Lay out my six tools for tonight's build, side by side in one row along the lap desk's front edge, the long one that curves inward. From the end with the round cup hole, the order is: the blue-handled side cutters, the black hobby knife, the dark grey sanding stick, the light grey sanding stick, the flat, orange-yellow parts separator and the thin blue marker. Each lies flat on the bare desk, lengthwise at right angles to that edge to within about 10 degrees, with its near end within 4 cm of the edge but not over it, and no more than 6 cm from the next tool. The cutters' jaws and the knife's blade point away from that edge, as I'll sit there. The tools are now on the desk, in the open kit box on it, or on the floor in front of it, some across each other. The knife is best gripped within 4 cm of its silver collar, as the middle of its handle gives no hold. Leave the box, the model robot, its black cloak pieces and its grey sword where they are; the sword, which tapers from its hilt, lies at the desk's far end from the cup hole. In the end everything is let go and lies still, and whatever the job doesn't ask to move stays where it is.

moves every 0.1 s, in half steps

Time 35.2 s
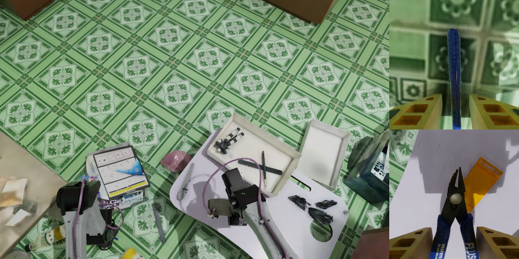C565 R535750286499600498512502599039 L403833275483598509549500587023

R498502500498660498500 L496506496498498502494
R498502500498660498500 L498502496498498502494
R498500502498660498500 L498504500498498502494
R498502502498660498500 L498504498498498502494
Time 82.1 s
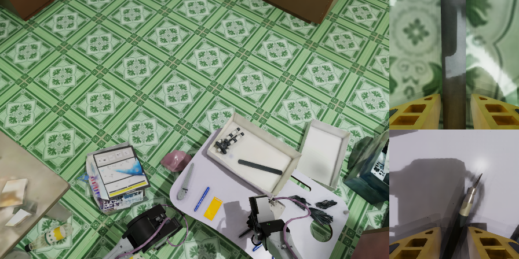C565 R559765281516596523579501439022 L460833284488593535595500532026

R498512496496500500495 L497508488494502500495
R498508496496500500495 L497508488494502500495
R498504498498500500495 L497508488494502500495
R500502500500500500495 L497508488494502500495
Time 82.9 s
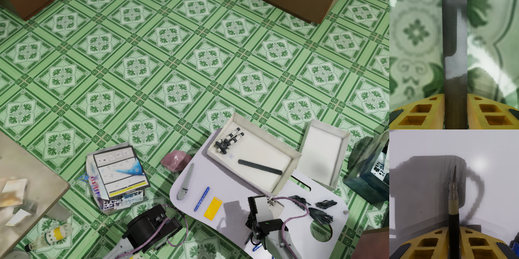C565 R559767281517596522579501439009 L460833284488593535595500532019

R500502500500500502495 L497508490
R500500500500500502495 L497506490
R500500500500500502495 L497508490
R500502500500500502508 L497508490
L497508490
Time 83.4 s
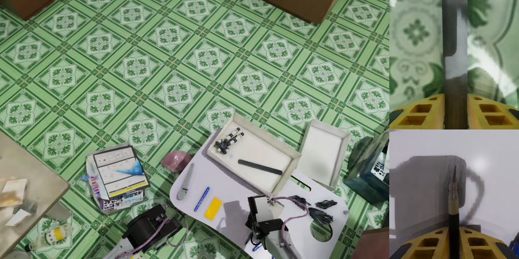C565 R559767281517596522579500439008 L460833284488593535595500532019

L497506490
L497508490
R496502498 L497508490
R496502498 L497506490
R498502498 L497506490
L497506490
L497508490
L497508490
L497508490
L497508490
L499500492
L500494494
L501484490
L503472488
L514450473
L529430464
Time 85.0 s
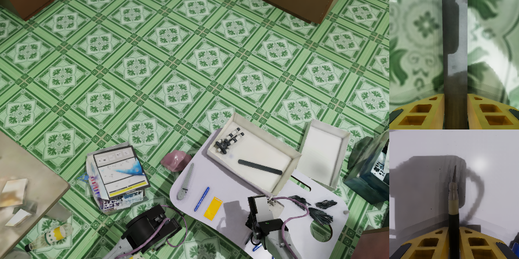C565 R559767281517596522579500439009 L459831281486594531595503532019

L538428475
L546434479504500494500
L542446481504498494500
L532452478
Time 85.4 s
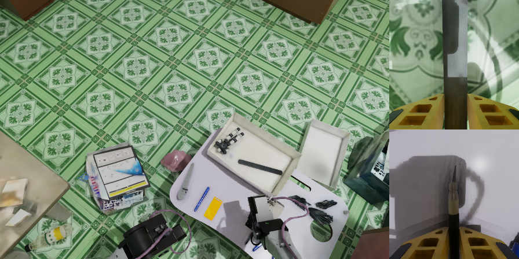C565 R559767281517596522579500439009 L463824276488594531595502531019

L530456480
L523460486
L525462492504496494500
L524462496504498494500
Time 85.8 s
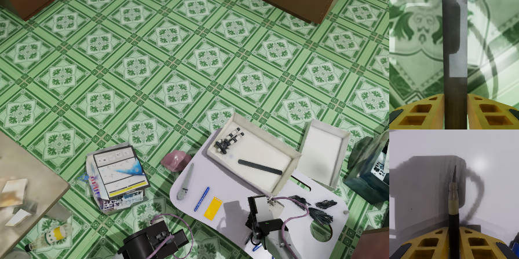C565 R559767281517596522579500439009 L465822272487594530595503531019

L524464496504498494500
L526464496504498494500
L527464494504500494500
L524466498504500496500
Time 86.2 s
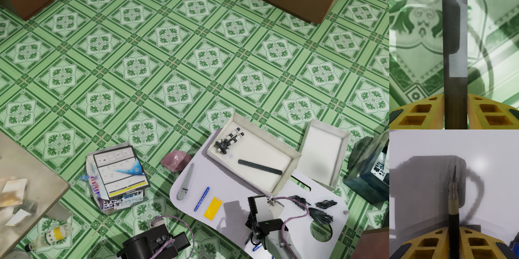C565 R559767281517596522579500439009 L466820270487595530595503532019

L522470502504500496500
L519472507506500496500
L521474510506500494500
L523474510506500494500
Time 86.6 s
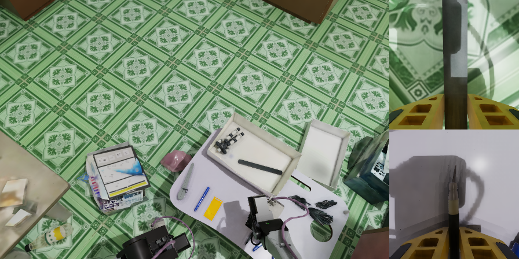C565 R559767281517596522579500439009 L466819269486595529595504532019

L523474510507500492500
L521476510506500494500
L511484509
L500494504
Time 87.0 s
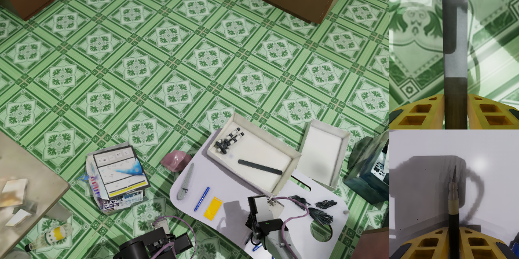C565 R559767281517596522579500439009 L469816270489594531595500532019

L496500504
L496500502
hold
hold
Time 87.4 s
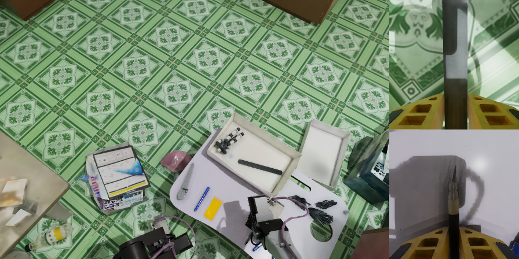C565 R559767281517596522579500439009 L468816270488594532595501532019

hold
hold
R498500498498500500516
R498500498498500500516
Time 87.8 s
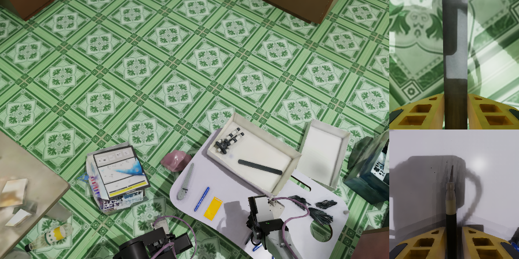C565 R560766280518596521579499438019 L468816270488594532595501532019

R498500500500500500510
R494500506
R494500506
R494502506
R494486506 L501474488500506500500
R493472508 L500446478500512500500
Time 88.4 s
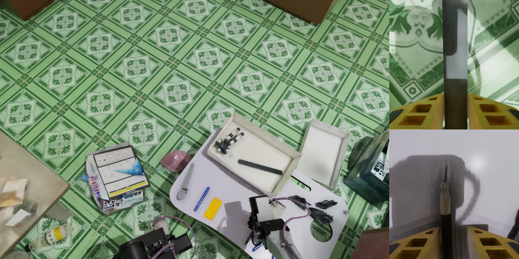C565 R560766280518596520578499438023 L468815269488594532595501531019

R493462508 L502430474500516500500
R497426518508484505500 L508404469500522498500
R506390529512470503500 L505390462500526500500
R515356547520458505500 L500376452498532504500
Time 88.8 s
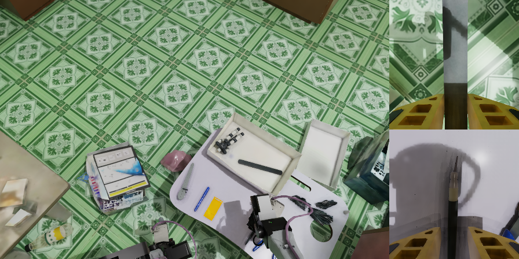C565 R559761280511597520583502445024 L471798264496594535598497521019

R524342558522450506500 L502372450497532508500
R525358570520446503518 L502374452497532510500
R520378576514442503518 L496376452495532514500
R510412577510444503510 L503390464495530516500
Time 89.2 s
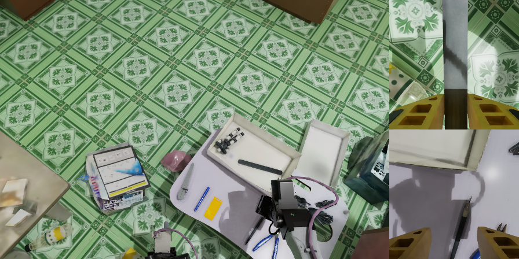C565 R563741292500595530593511466041 L475777257503593536600495505019

R504442577508450503500 L510404475497526514500
R499466570504454502500 L514418479497524514500
R498470548506466500500 L503446484495518514500
R500468556510468501500 L518448495497520510500
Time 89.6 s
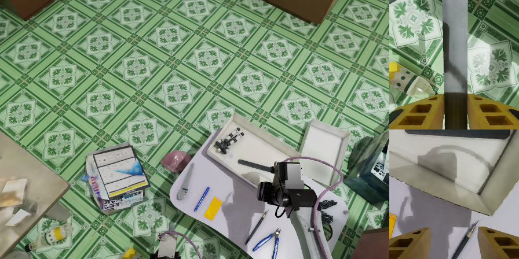C565 R562739302491595529598514485042 L478765255504593535600498494019

R503470564510468501500 L536446505497520508500
R506472587512464503500 L558436508498524504500
R505476565512474501500 L546454505496518502500
R504482556510472503500 L545478515496520506500
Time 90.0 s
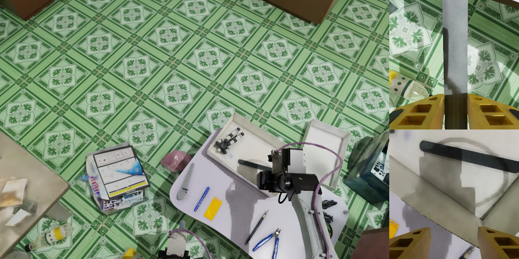C565 R563739312484594529598517498042 L486755256508593536599496487019

R502484558510470503500 L547494522495520510500
R504486583512466503500 L570492531495524508500
R505488561510474501500 L560490527494518502500
R506492555508472503500 L562492533494520502500
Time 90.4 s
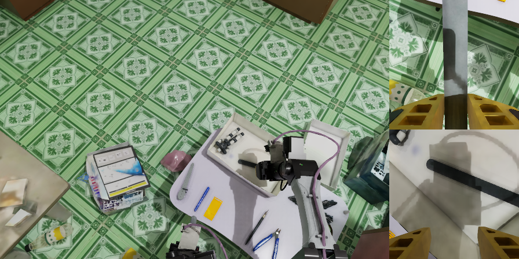C565 R563742322477593527597521513042 L495753261508593536597501477019

R504492554508470505500 L564498535494522502500
R507496573510466505500 L579500546494524502500
R506498551508474503500 L560502535494520500500
R503492518510460495500 L560504535494520500500
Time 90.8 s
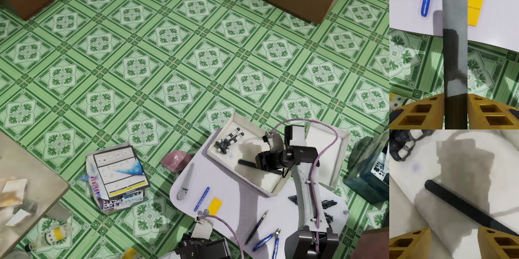C565 R564745333470592526594523527042 L504752267510593535595502469019

R498480496517446487500 L563508539496522502500
R500468500526432480500 L580510550496524500500
R503468508525446484500 L561510539496520500500
R503466508527442482500 L557512540494520500500
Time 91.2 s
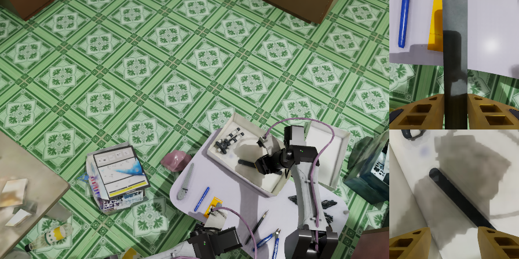C565 R563746331468592523584516552042 L513753273512593534592502462019

R503468510530436480500 L561514543494522500500
R503470508530432478500 L572516552494524500500
R503470508527444482500 L557518540494520500500
R503470508525450484500 L546518534494518500500
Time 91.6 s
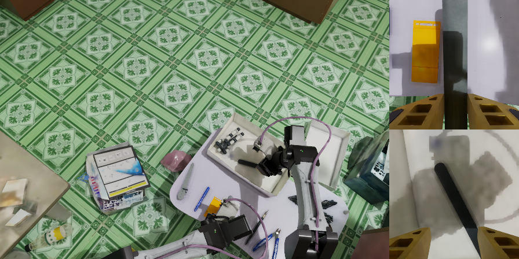C565 R564746331468592523566504575042 L522754280514593533589502454019

R503472508523454486500 L540516527494518500500
R503472508521458486500 L542514529494516500500
R503472508519464487500 L538516527494514500500
R503472508519470489500 L530516522494512500500
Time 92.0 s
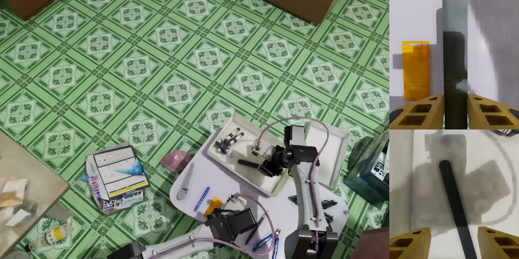C565 R564746331468592523551496586042 L528754284516593532586502449019

R503472508517476491500 L523516518494510500500
R503472508515480491500 L521516518494508498500
R504472506513482493500 L523514518494508498500
R504472506513482493500 L525516520494508498500
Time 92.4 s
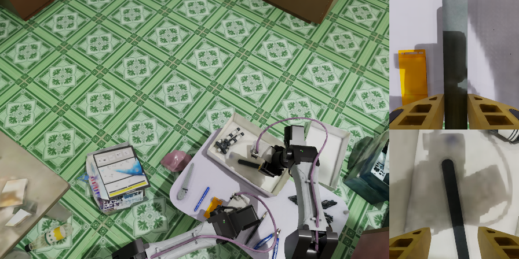C565 R564746331469592523542492591042 L530755286516594531584503447019

R503472508515482493500 L525516520496508498500
R503472508513486493500 L519516513496506498500
R503472508510492495500 L513514509494506498500
R503472508508496497500 L511512509494504498500
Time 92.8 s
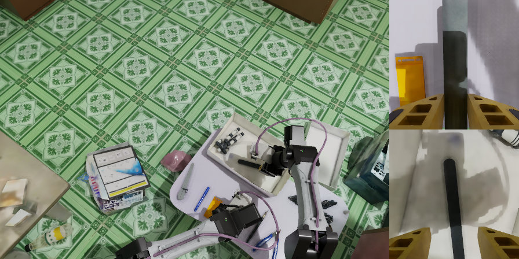C565 R564746331469592523536489593042 L531755286516594531583503445019

R505472508508498497500 L511512509494504496500
R505472508508498497500 L511512509496502496500
R504474506508500497500 L511514509494502496500
R504478504 L511512509
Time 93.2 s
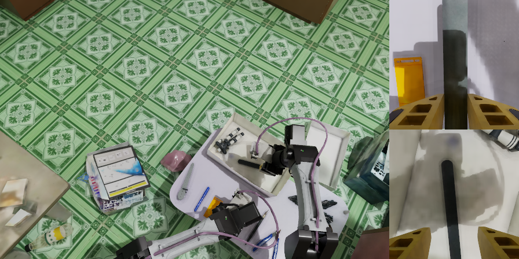C565 R564745332469592524535488593042 L531756287517594529583502445019

R504482502 L512508507
R504482502 L510500503
R502482502 L508494501
R502482500 L506494500
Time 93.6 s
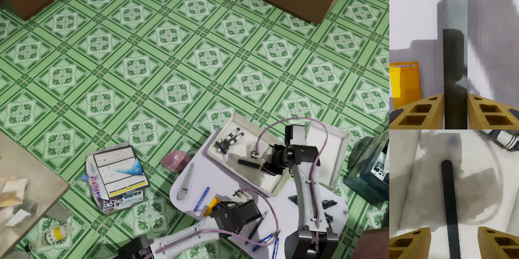C565 R564744332469592525535487593042 L532757288518594528583500444019

R502486500 L502496498
R502492500
hold
R500510498
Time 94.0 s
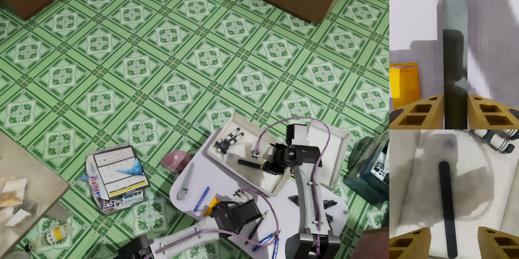C565 R564741332470592527535485592042 L532757288519594528583500444019

R500510498
R500510498
R500506500
R500506500
R500506500
R500506500
R498506500
R498504500
R500534504492498503500 L505520510
R502564506488496505500 L511542519
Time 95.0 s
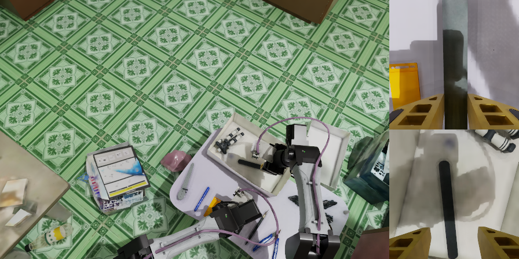C565 R564742333470592527535485592042 L533757288519594528583500444019

R499566508488494505500 L513544517
R498588502483492507500 L511554517
R498584500483492509500 L505548514
R496568502487492509500 L505536516
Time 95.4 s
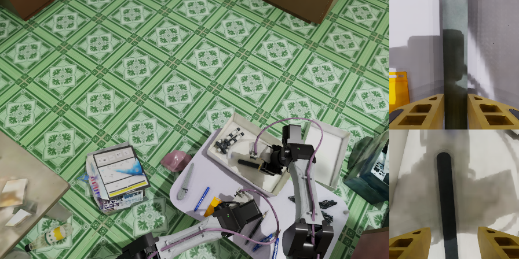C565 R565752334469593521534490594042 L534763289519594528583500444019

R496562500487492509500 L503534514
R494554498489494509500 L499538512
R492544495491494509500 L495540508
R493542491491494507500 L494536506
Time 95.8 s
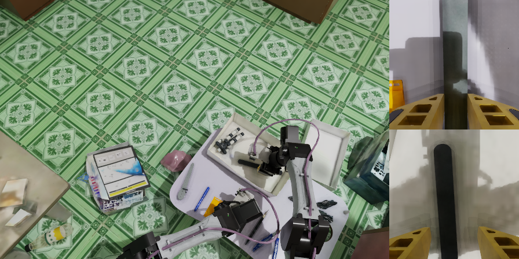C565 R565760335467593517532494594042 L536764290521594529583499444019

R492540493493496508500 L490534505500500506500
R494536496496496506500 L490532503500500506500
R494538496496496506500 L488532503497500508500
R494540494496496506500 L488532503497500508500
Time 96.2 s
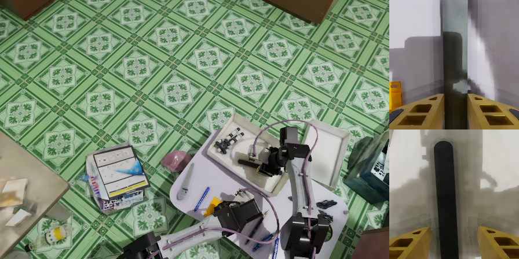C565 R565762335467593516532495595042 L536764290521593529583499444019

R494538494496498506500 L490528503500500506500
R494538494496498506500 L492516503
R494530496498498506500 L494506504
R494526494498498506500 L494504504
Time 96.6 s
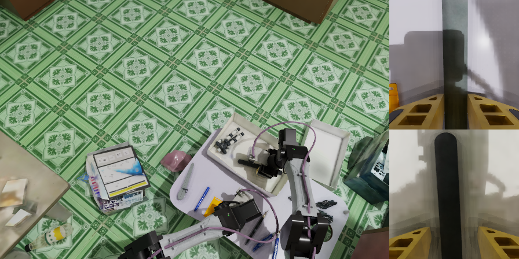C565 R565766334467593515532496595042 L535767290519594528583500444019

R494522494498498506500 L494504502
R494518494498498506500 L494504502
R496518494 L494504502
R496518494 L494504502
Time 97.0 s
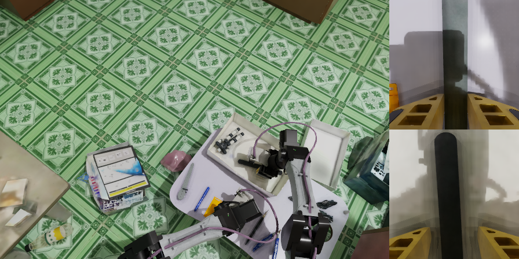C565 R565766334465592515532496595042 L535767290520594528583500444019

R496518494 L494504504
R496518494 L494504502
R498518494 L494504502
R498516494 L494504502
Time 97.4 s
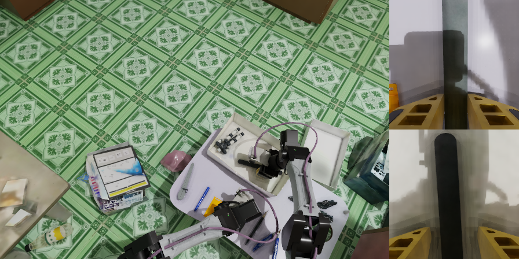C565 R565766334463592516532497595042 L535767290520594528583500444019

R500516494 L494504502
R500516494 L494504502
R500516494 L494504502
R500516494 L494504502
R500516494 L494504502
R500514494 L494504502500500502514
R502510496 L494504502500500502514
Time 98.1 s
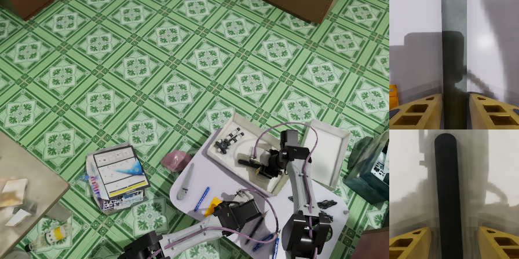C565 R565766334463592516532497595042 L536767290520594529583499443028

R502510496496498498495 L492504501500500504509
R500510496496498498495 L490506499
R502510496496498498495 L490506499
R502510498498498496495 L490504499
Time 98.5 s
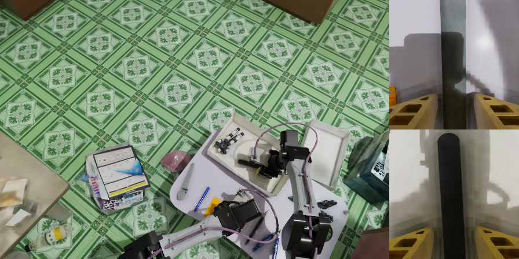C565 R565766333463592515532498595037 L536767290521593529582499443032

R502510500498498496495 L490504499
R504510502498498496495 L492504499
R504508502500500496495 L494504500
R504508502500500498495 L494504500
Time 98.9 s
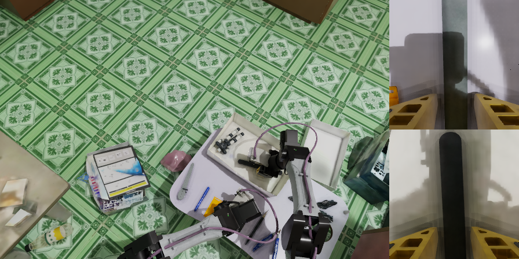C565 R565766333463592514531498595029 L536767290520593529582500443032

R502508502498500498495 L496504500
R502508500498500498495 L496502500
R502508500500500500495 L496502500
R500508500500500500495
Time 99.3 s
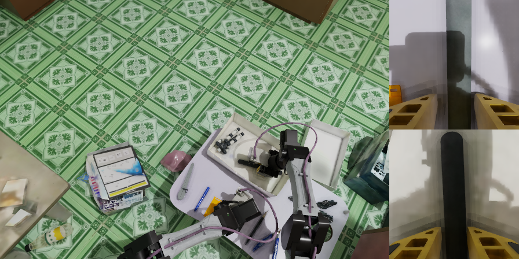C565 R565766333463592513531499595022 L535767291519594529583501444032

R500508500500500500495
R502506502500500500495
R502506502502500500495
R502506504502500498495 L502502498
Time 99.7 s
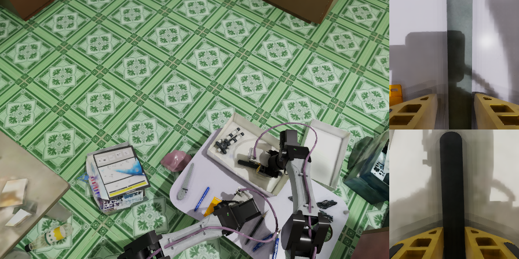C565 R565766333463592513531499595018 L535767291519594529583501444032

R502506504502500498495 L502502498
R502506504502500498495 L502502498
R502506504502500498508
R502506504
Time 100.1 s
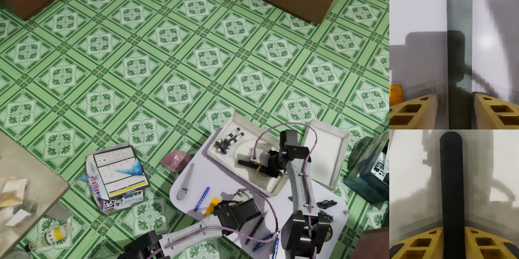C565 R565766333463592513531499595018 L535767291519594529583501444032

R502506504 L504496500
R502506504 L506488500
R502506504 L500470500
R502506504 L494452500
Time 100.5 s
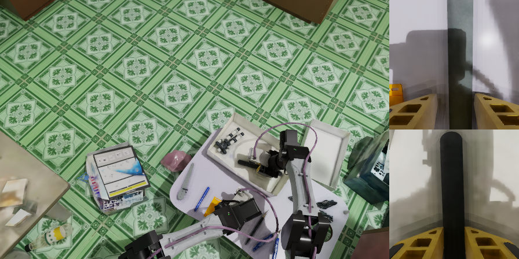C565 R565766333463592513531499595018 L534767291517594528583502444032

R502506504 L472434500
R502506504 L452418498500498494500
R502506502 L444406498503498492500
R502506504 L442400502505500488500
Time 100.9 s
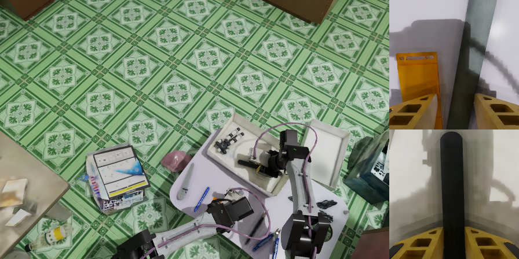C565 R565766333463592513531499595018 L523766289509596525584507445033

R502506504 L452396504507500481500
R502506504 L452398502510502477500
R502506504 L453404507512502475527
R502506502 L455410509512502473527
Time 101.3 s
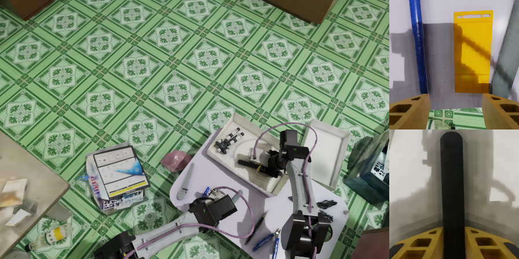C565 R565766333463592513531499595018 L508760288505597524584509447052

R502506502 L457416509512502473515
R502506502 L457420509512504473500
R502506504 L457422507512504471500
R502506504 L455424507512504471500
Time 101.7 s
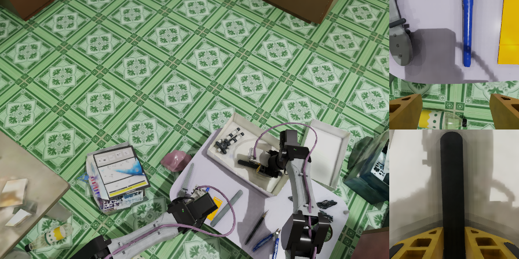C565 R565766333463592513531499595018 L493757288505597525585508448059

R502506504 L455426507512504473500
R502506502 L455426509512504473500
R502506504 L455430507512506475500
R502502504 L451432506512506475500
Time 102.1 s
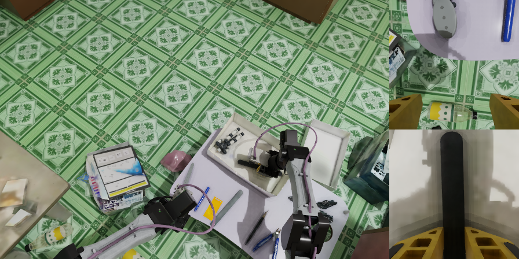C565 R565766333463592513531499595018 L479753288506597525586507450059

R500496506 L449434506512506475500
R499492508 L447436506512506477500
R497484508 L447436506512506477500
R496476506502502500500 L448438504512508479500
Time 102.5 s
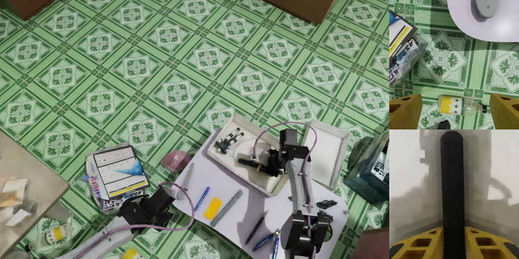C565 R565766334465593514531497595018 L466749289508596526588505452059

R492470501504504500500 L444440502511508481500
R490470499 L470448502511510483500
R488456499 L470450500511510483500
R488442499506504500500 L462450499511510483500
